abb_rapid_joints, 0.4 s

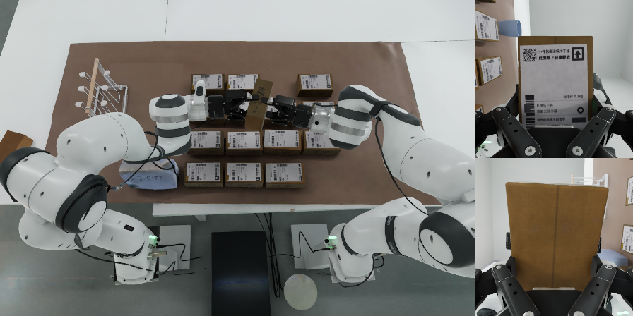R joints 19 -26 2 -158 119 118 -52, 383 -62 280, 27 96 0, 2 0 -100, 79. L joints -22 -10 -15 -140 -117 115 46, 389 -52 278, 4 -100 -2, 3 -1 100, 88. Camera -140 10 1135, 37 1 -93, -1 -100 -1
T_ROB_R: MoveAbsJ [19.2,-25.8,2.0,-157.5,119.0,118.3,-52.0], vmax, fine, tool0;
T_ROB_R: g_MoveTo 79.0;
T_ROB_L: MoveAbsJ [-21.5,-9.8,-15.2,-140.3,-116.6,114.6,45.8], vmax, fine, tool0;
T_ROB_L: g_MoveTo 88.0;

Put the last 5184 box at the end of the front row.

T_ROB_R: MoveAbsJ [19.1,-25.6,2.0,-157.7,118.9,118.4,-52.1], vmax, fine, tool0;
T_ROB_R: g_MoveTo 38.4;
T_ROB_L: MoveAbsJ [-21.9,-9.5,-14.9,-140.3,-116.6,115.0,46.0], vmax, fine, tool0;
T_ROB_L: g_MoveTo 88.4;
